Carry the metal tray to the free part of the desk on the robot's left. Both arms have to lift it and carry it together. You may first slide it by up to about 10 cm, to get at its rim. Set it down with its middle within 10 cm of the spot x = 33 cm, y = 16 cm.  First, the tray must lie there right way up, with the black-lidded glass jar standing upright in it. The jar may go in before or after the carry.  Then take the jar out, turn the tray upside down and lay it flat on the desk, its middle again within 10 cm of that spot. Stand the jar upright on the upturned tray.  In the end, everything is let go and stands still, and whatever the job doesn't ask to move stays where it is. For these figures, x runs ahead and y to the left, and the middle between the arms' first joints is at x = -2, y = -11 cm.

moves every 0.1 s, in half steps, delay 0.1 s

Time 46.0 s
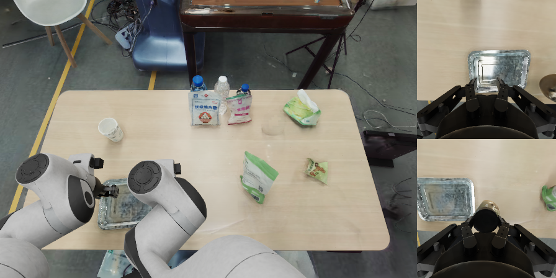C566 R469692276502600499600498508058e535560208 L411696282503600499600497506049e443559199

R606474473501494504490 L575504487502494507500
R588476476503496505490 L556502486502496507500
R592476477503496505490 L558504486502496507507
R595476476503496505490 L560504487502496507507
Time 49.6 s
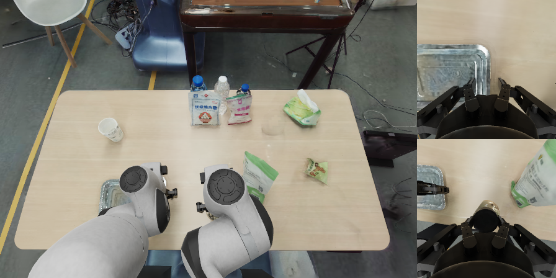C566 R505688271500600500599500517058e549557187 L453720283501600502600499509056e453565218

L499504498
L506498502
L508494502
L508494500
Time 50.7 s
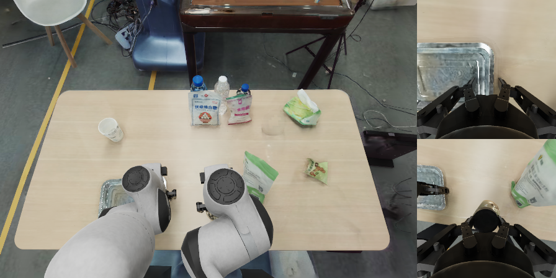C566 R505688272500600500599500517058e549557187 L452721283499600500600501509056e456567219

L513500498501500498488
L513500498501500498474
L513500498501500498485
L511500497501500498480
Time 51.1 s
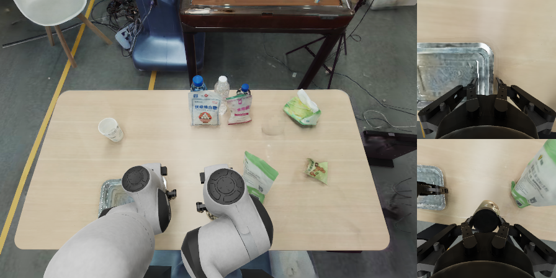C566 R505688272500600500599500517058e549557187 L452721283499600500600501509031e455567219

L511498499501500498492
L509498498500500500484
L509498498500500500490
L507500498500500500477
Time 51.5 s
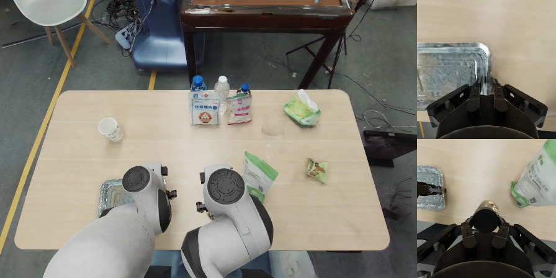C566 R505688272500600500599500517058e549557187 L453721283500600501600500509021e455566219

L503500497500500500481
L502488499500500500481
L501478498500500500481
L499438498499500498490
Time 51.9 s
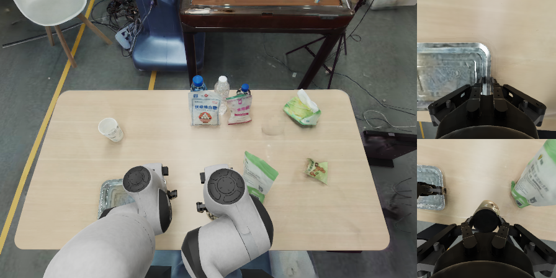C566 R505688271500600500599500517058e549557187 L454721283499600501600501509019e453565218

L495404494500500494490
L493374489500500487490e441454363
L494356479499500481483e489472319
L490334476501500477484e543494279
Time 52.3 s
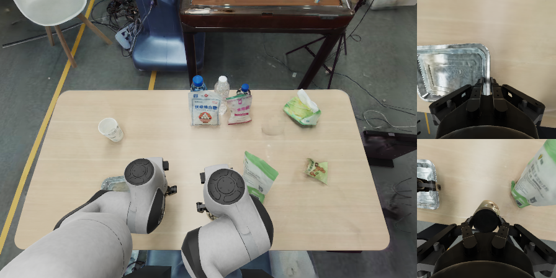C566 R505689271500600500599500517058e549557187 L454713285496600499600504508016e445562214

L483346489506498479484e592506277
L471360500510498488484e642514282
L459344504514498494490e698532254
L451336502513500498490e740550248
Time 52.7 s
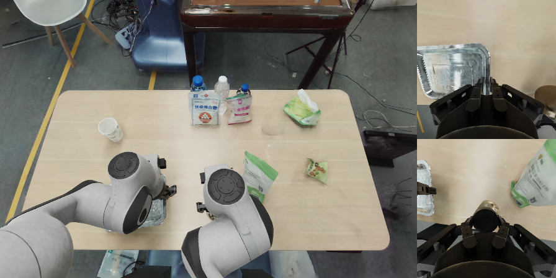C566 R505689271500600500599500517058e549557187 L457701283508600496599493509014e425558207

L453334496511500499486e769564255
L463342491507500496488e793578279
L473352492506500495489e819584313
L477362493506502495490e842586347
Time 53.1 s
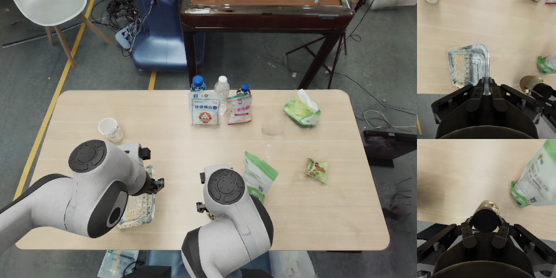C566 R505689271500600500599500516058e549557187 L453677283512599499599489510010e414558184

L475366499505502497490e861582374
L477408501504502501491e877574404
L480448504503502503493e888566430
L482486505501500504494e899558450
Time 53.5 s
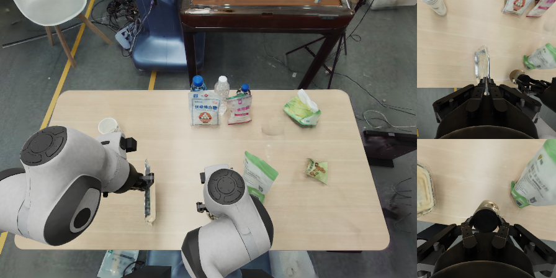C566 R505688271500600500599500516058e549557187 L452658282516599501598484509006e408562172

L482506503500500506494e904552462
L482510505498500508494e905552464
L482510505498500508494e905552464
L484510506500500506494e905552464
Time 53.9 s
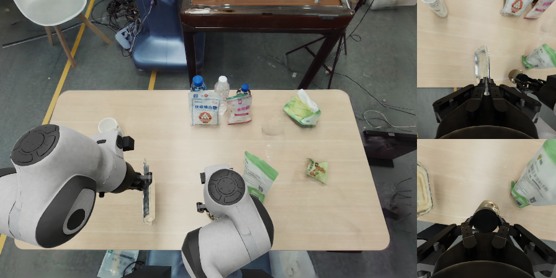C566 R505688271500600500599500516058e549557186 L451657282517599502598483509006e408563170

L488508507e905552464
L494506507e901552465
L499504504e899554464
L505500504e897554462
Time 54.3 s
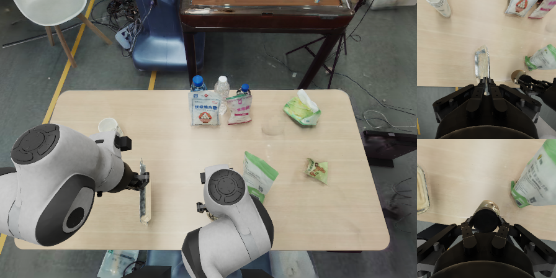C566 R505688271500600500599500516058e549557186 L449658282514599501598486510006e408562170

L507498504e896554461
L507496504e896556459
L505496504e896556459
L505498504e894556459
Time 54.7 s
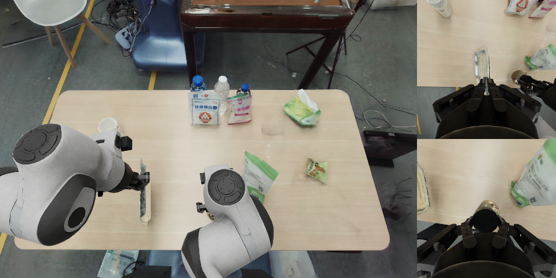C566 R505688271500600500599500516058e549557186 L449658282514599501598486510006e409562171

L504498501e894556459
Le894556459
Le894556459
Le894556461
L502498499500502485494
L502496499501502469494
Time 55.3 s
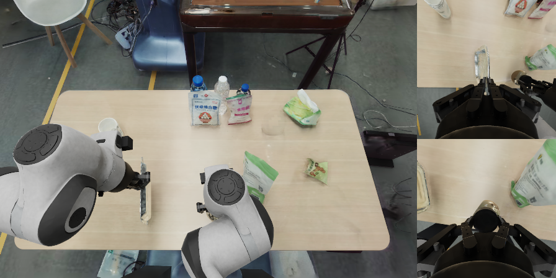C566 R505688271500600500599500516058e549557186 L449658283514599502599486509006e408562171

L486498498501498454494e417530484
L466500494503496442494e391544474
L442504483502496438494
L431506471504496437494
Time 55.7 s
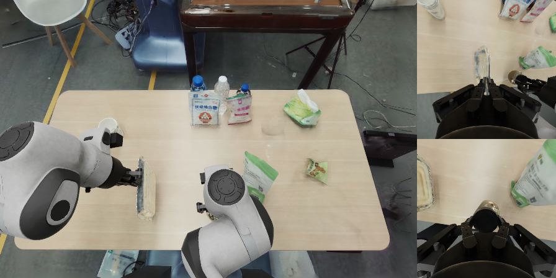C566 R505688271500600500599500516058e549557186 L445658285527596503596472507006e403564171

L445502467504496445494
L450506464503496447494e404570444
L452512465501496446494e405570453
L462514468500498450494
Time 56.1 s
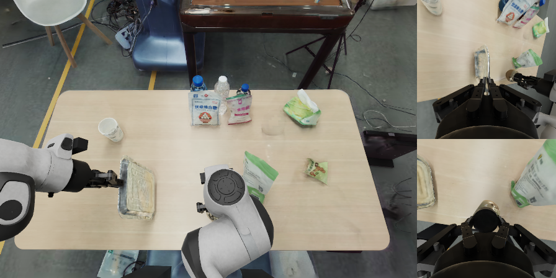C566 R505688271500600500599500516058e549557186 L432660284547588505588453507006e393569167

L459526469500500450494
L456532472500502450494
L463530477502502452494
L460534482500502450494e424556502
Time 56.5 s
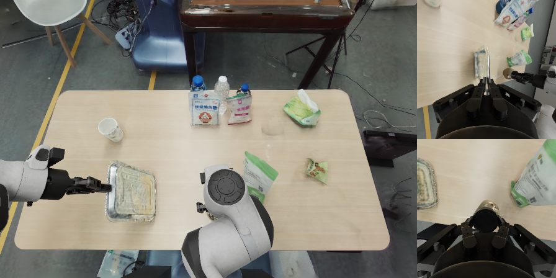C566 R505688271500600500599500516058e549557186 L422666282562578507578437506006e384574165

L460542482501502448494
L465544483500502452494
L465554483499502462494
L465560483498502472494
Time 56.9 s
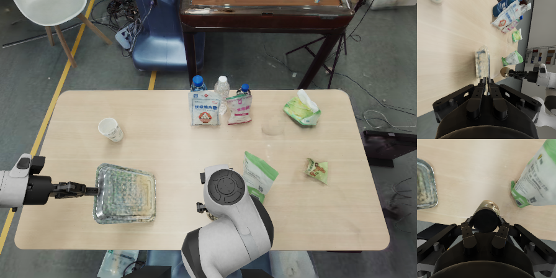C566 R505688271500600500599500516058e549557186 L411671281575566509566425505006e376580167

L483546487497502480494
L489540486497504476514
L492540485497504468512
L492542485496504470528
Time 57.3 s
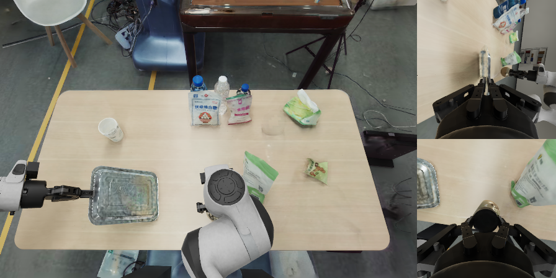C566 R505688271500600500599500516058e549557186 L405678280579560510560420504010e372583170

L495542488497502474519
L498544491498502479531
L502548492497502482520
L502562492499502483526e453548524
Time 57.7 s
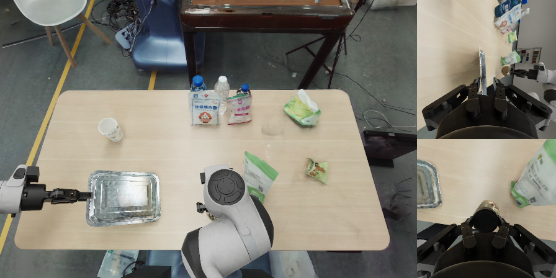C566 R505688271500600500599500516058e549557186 L401684279582556509556417504040e367585173

L502576492499502483514
L502590494498500485510
L501600496498500485500
L507598498498500485500
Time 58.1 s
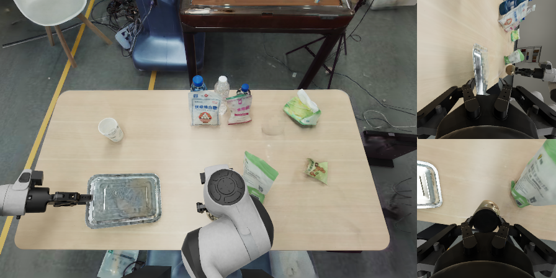C566 R505688271500600500599500516058e549557186 L398694278583556508555417504060e364588178

L513596500498498485500
L518584501499498483500e448572528
L523576501499498483500e453568526
L523562499498500485500
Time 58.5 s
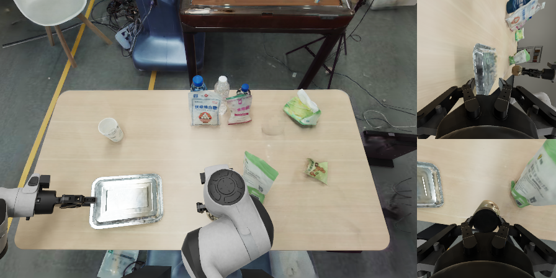C566 R505688271500600500599500516058e549557186 L396706278583555508555417504060e359594182

L524552497498500487500
L516540494496498493500
L506532493496498499500
R470500502 L499528489495498503500
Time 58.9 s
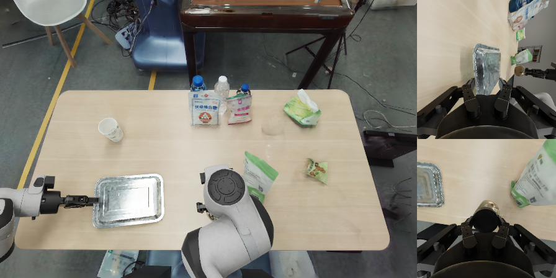C566 R505688271500600500599500516058e549557186 L395710279583555508555417503060e356597185

R440500505 L493524488494498505500
R413502505 L491520483492498506500
R421506506 L497516480491498503500
R414514508 L494514477490498505500
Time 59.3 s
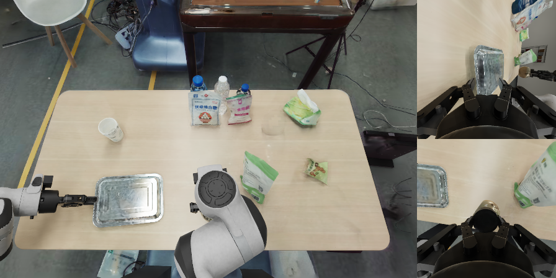C566 R499686271499600502599500516058e549557187 L392712280580559509559419502060e357596185

R412520514 L492514477489498507500
R403522517 L489516474488498511500
R420524516 L495516474488498507500
R414524514 L488508471487498509500
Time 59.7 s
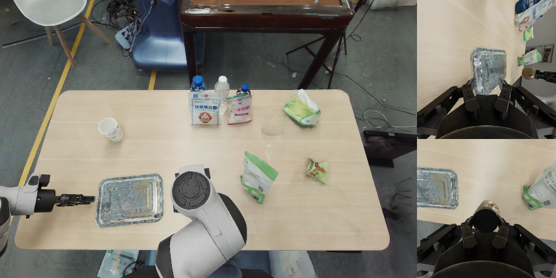C566 R488685271499600503599500516058e545557191 L389712280577564509564423501060e358594186

R410524515 L481502471487496509500
R400522514 L471496471488496511500
R415522512 L478498470489496507500e524468503
R411524513 L470484468489496503500e526468497
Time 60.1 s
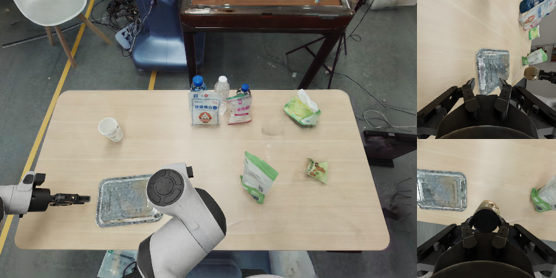C566 R476686273500600502599500516058e541558197 L384710280572569508569428502060e361590186

R408526514 L464472466488496498500
R399526516 L458456467489496495500
R416526515 L469462470492496491500
R410526515494502500490 L469458472493494489500
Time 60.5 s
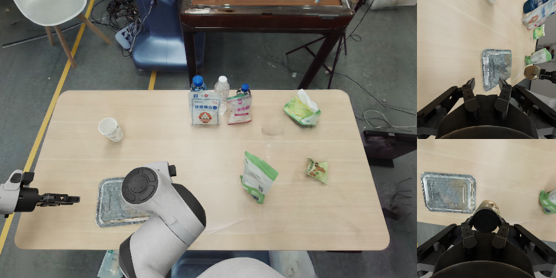C566 R465686274500600502599500516058e536559204 L376705279568573507573431503060e364586186

R408528516494504500490 L469456472493494488500
R396528519496506501490 L464450473494496486500
R412528515496504501490 L474460476495496488500
R408530514496504501490 L490478478495496488500e512488503
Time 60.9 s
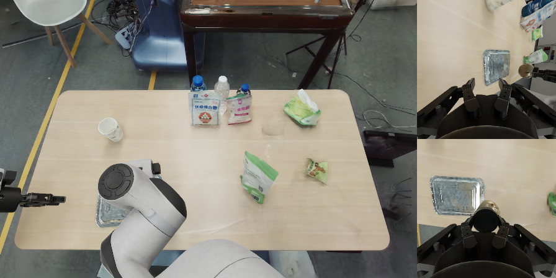C566 R454686275500600502599500514058e532562210 L369698278568573507573432504060e367583184

R406532516494504500490 L508494479495496488500e507492506
R401530518494506500490 L519504479496498486500
R412528515496504501490 L521508477496498486500
R416530517 L521510479496498486500
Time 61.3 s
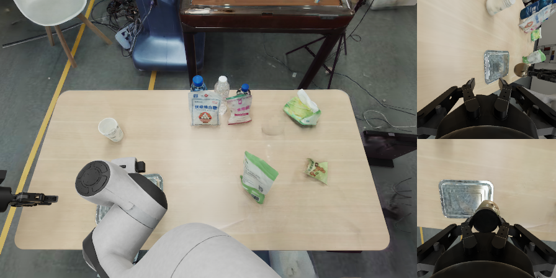C566 R441687277500600502599500511058e526566217 L366695278568573507573432504060e368582184

R427530514496502501490 L521510479493496488500
R436528512 L518510482495496490500
R442526512496504501490 L512510487496498493500
R449526510 L511508493
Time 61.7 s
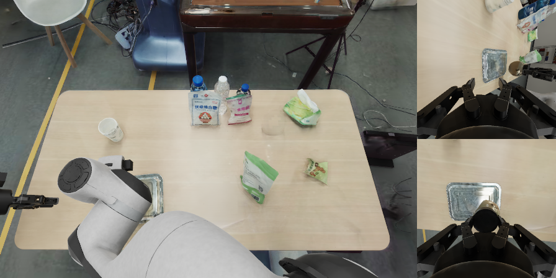C566 R434688279500600502599500511058e521569221 L367695276571570507570428506060e368582184

R455524510 L507504498
R462524508 L506502502
R464524508
R467524507
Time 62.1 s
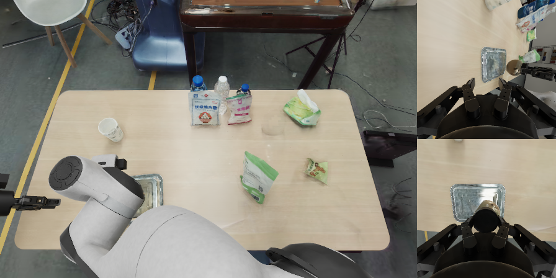C566 R429689279500600502600500509058e519571223 L368696275572569506568427506060e367582184

R467524507
R471524506
R475524505
R482522505
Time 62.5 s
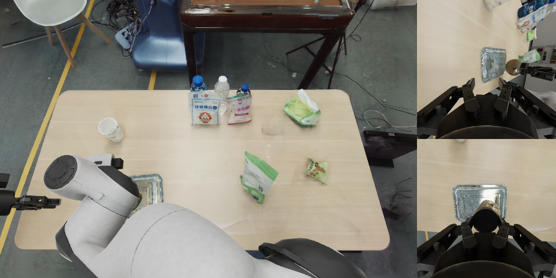C566 R427689280500600502600500509058e517572224 L369696275572569506569427506060e367582185

R484522504
R486522504
R487522502
R487520502
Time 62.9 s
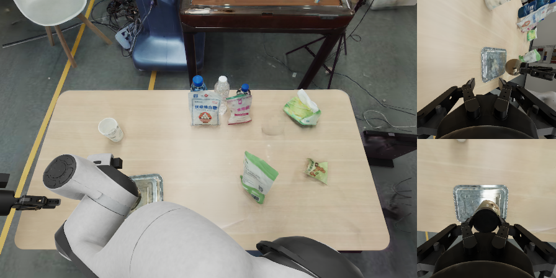C566 R426690280500600501600500509058e517573225 L368696275572569506569428506060e368582185

R489516501
R491508502
R496500501
R498494499
